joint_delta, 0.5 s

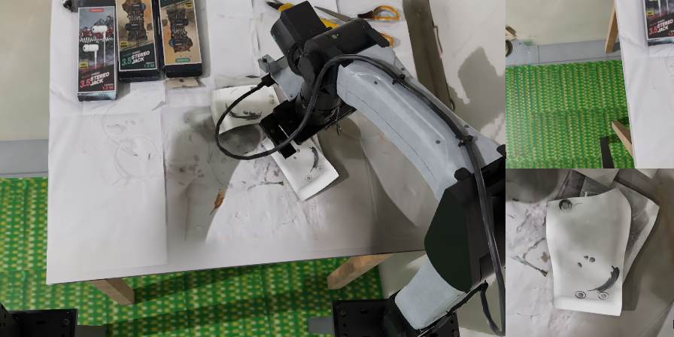R joints 27 104 85 -69 0 -7, 302 -157 117, 1 0 -100, 56 -83 1, 98. L joints 13 78 98 -84 5 12, 278 357 314, 46 1 -89, -1 -100 -2, 98. Camera 2 -5 849, 31 -9 -95, -3 -100 8

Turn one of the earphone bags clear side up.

R501503502487499498500
